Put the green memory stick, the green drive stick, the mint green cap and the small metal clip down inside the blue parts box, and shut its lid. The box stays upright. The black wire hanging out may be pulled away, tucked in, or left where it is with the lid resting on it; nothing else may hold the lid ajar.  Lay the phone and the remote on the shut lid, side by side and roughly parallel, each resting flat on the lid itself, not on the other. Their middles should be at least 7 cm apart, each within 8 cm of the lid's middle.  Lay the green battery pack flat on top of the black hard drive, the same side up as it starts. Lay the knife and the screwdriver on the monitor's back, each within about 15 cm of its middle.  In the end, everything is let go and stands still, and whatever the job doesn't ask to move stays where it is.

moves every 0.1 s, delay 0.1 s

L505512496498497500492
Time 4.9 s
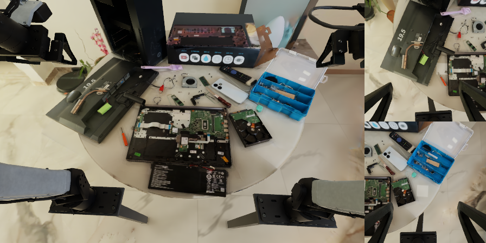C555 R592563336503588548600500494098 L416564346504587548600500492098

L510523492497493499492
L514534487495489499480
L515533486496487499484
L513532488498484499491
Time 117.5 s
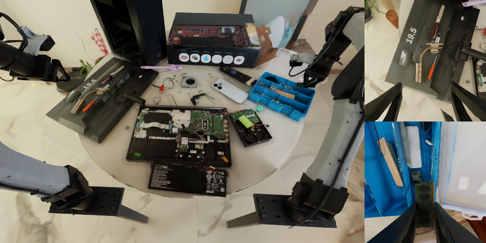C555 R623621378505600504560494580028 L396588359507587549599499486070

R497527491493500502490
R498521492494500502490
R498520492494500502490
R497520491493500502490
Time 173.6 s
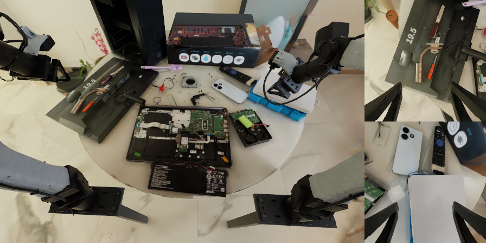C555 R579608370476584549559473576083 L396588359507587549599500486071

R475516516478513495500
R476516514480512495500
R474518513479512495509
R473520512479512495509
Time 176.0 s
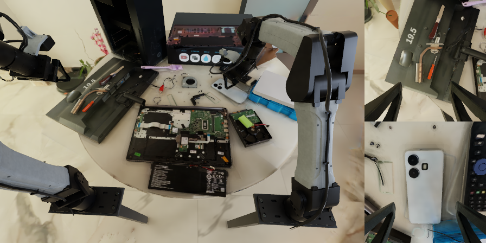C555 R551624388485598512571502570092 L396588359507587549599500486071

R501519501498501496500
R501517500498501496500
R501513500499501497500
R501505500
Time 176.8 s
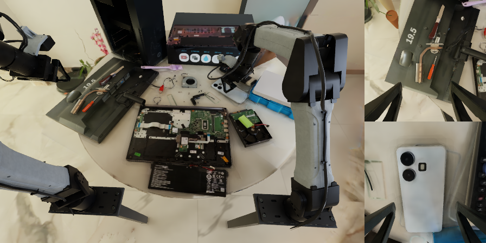C555 R551630388489599511572500569092 L396588359507587549599500486071

R500496500
R500496500
R500496500
R500496500
R500496500
R500496500
R500496500
R500496500
R500497500
R500497500
R500497500
R500497500
R500497500
R500497500
R499498500
hold
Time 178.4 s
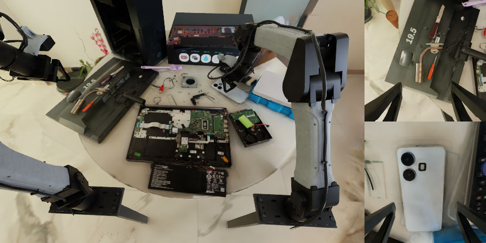C555 R551629388489599512572500569092 L396588359507587549599500486071

hold
hold
hold
hold
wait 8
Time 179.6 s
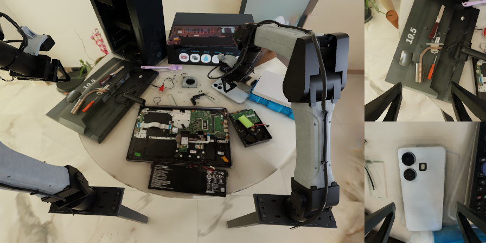C555 R551629388489599512572500569092 L396588359507587549599500486071

hold
hold
hold
hold
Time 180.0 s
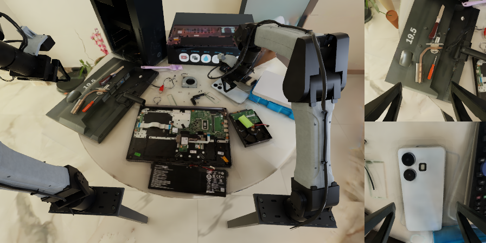C555 R551629388489599512572500569092 L396588359507587549599500486071

hold
hold
hold
R499501498
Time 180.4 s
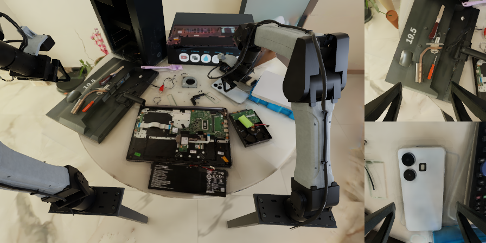C555 R551629388489599512572500569092 L396588359507587549599500486071

R497501496
R497504496
R497507496
R498509496
R499510497
R499510498
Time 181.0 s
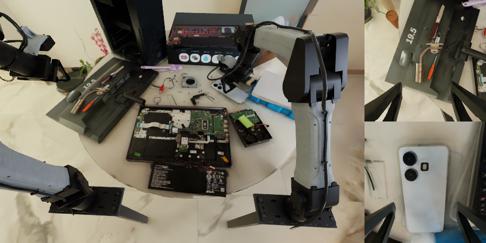C555 R551631387489599511572500570092 L396588359507587549599500486071

R499509499
R499510499
R499511499
R499511498
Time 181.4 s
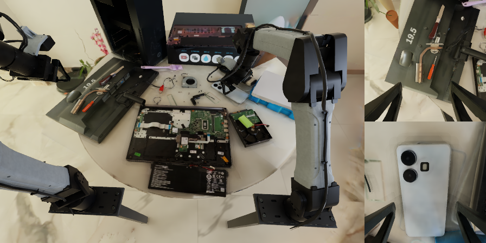C555 R551633388488599512572500570092 L396588359507587549599500486071

R499512498
R499514498
R499513498
R499515497
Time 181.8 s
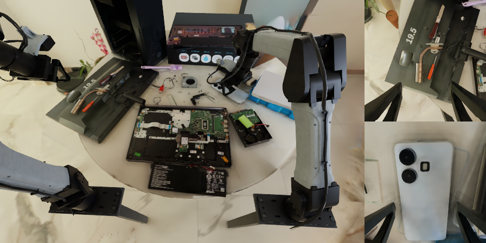C555 R551635387488599512572500570092 L396588359507587549599500486071

R499516497
R499516497
R499516497
R499518497
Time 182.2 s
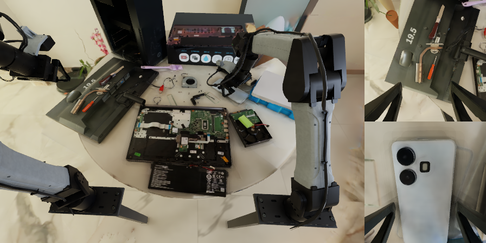C555 R551636388488598513572500570092 L396588359507587549599500486071

R499518496
R499520496
R499522496
R499522496
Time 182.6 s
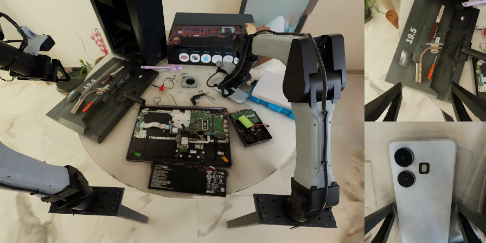C555 R551637388488598514572499570092 L396588359507587549599500486071

R500500500500500500500
hold
hold
hold
R500500501500500500460
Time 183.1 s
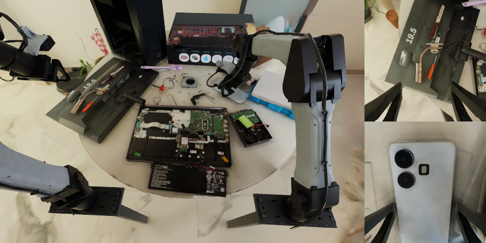C555 R551637388488598514572499570092 L396588359507587549599500486071

R500499501500500500460
R500499501500500500460
R500499501501500500460
R495499505501500500460
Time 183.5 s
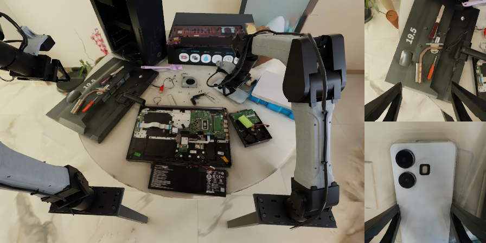C555 R551637388488598513572499570073 L396588359507587549599500486071

R490499509
R491499509
R493505506
R498507499
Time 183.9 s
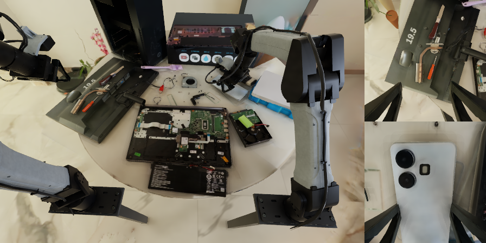C555 R548633391487598517571497570073 L396588359507587549599500486071

R500505498497501499490
R500490499
R500477501
R500471501
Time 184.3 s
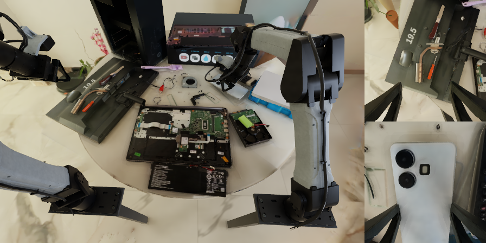C555 R548628390487598516571498570073 L396588359507587549599500486071

R500470498
R501482495496501499490
R502493492495501499490
R502506492494501499490
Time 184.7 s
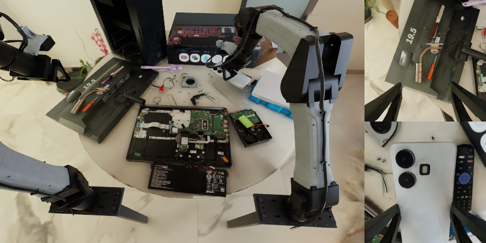C555 R548616392487597519571496570073 L396588359507587549599500486071

R501511494495501499490
R500511498496501499490
R500511501
R500510502
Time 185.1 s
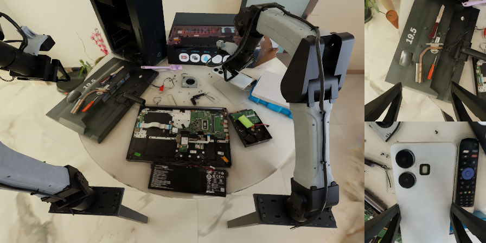C555 R548616390487598515571498570073 L396588359507587549599500486071

R500511501
R500510501
R500506501
R500502501
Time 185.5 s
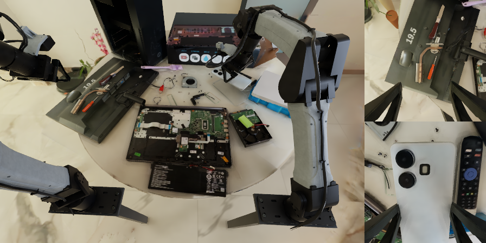C555 R548619390488598513571500570073 L396588359507587549599500486071

hold
R500498501
R500498501
R500498501
R500498501
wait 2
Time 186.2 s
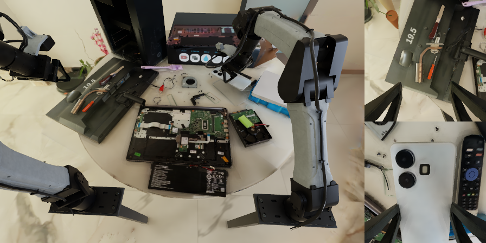C555 R548619390488598514572499570073 L396588359507587549599500486071

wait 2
R511495498
R522490497500498500490
R535488495500497500490
R545484492500496500490
R548482490500495500490
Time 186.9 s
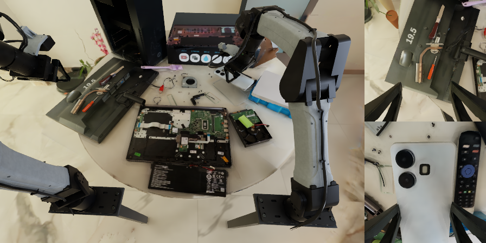C555 R555619391489599513571499570073 L396588359507587549599500486071

R546480488501493501490
R542482487501492501490
R539485486500491502490
R541488486500491502490
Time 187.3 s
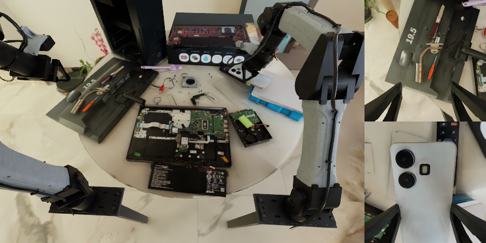C555 R571616389489599513569498572073 L396588359507587549599500486071

R542490486500491502490
R541490485500491502490
R541490485500491502490
R540489485500491502490
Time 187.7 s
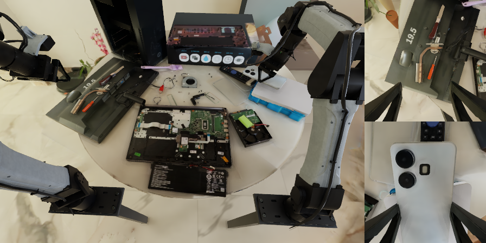C555 R585617387489599512566498575073 L396588359507587549599500486071

R539489486500491502490
R539489487500491502490
R537491489500491502490
R532497489499492503490
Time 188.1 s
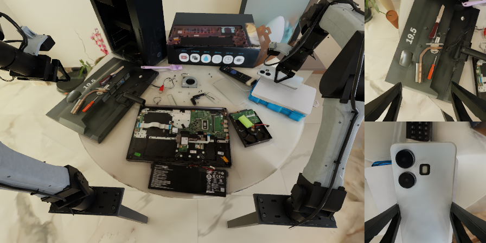C555 R600613385490599514563496578073 L396588359507587549599500486071

R519505489497493504490
R511515489495494504490
R507519490496494504490
R507519492497495504490
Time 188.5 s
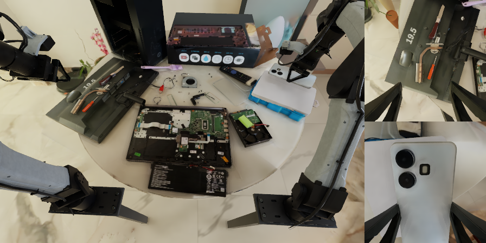C555 R607613383490599513560496580073 L396588359507587549599500486071

R504518493497496504490
R503518494497497504490
R501519495498498504490
R499522494497498504490
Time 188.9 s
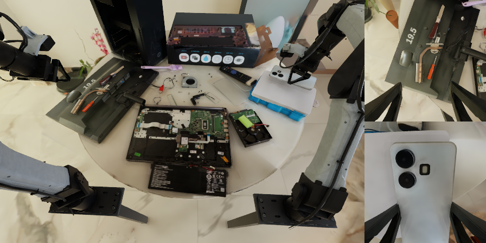C555 R608615383489599513558496581073 L396588359507587549599500486071

R498520494497498504490
R499515496498498503490
R499515496499498503490
R498517495498499504490
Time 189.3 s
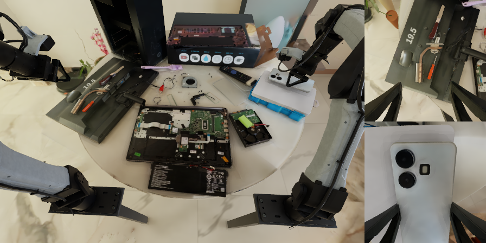C555 R608619383489599512558496581073 L396588359507587549599500486071

R498515494498499504490
R499509496499499503490
R499507495499499503490
R498507494498499503490
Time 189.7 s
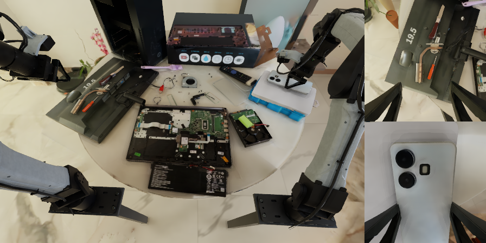C555 R608621383489599512558496581073 L396588359507587549599500486071

R498506493498499504490
R498506493498499504490
R499505494498499503490
R499502496
